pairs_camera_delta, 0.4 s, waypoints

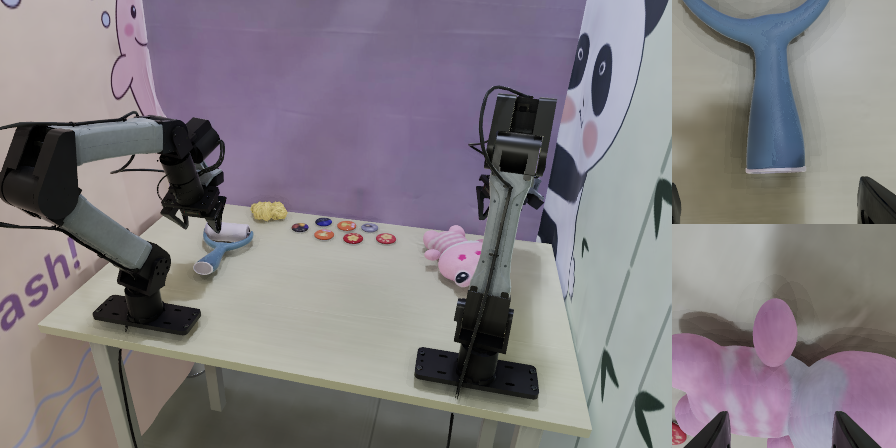R 344 -9 1182, -21 82 54, 27 57 -77, 43. L -288 2 1122, 7 68 73, 97 12 -21, 73. Camera 666, 1 -88 -48

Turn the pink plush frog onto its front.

R: position x=-3 y=+1 z=+16 rotation rx=-0.9 ry=+2.3 rz=+3.3 grip=-1 | L: position x=+2 y=+6 z=+1 rotation rx=+0.5 ry=-1.0 rz=-0.1 grip=-1
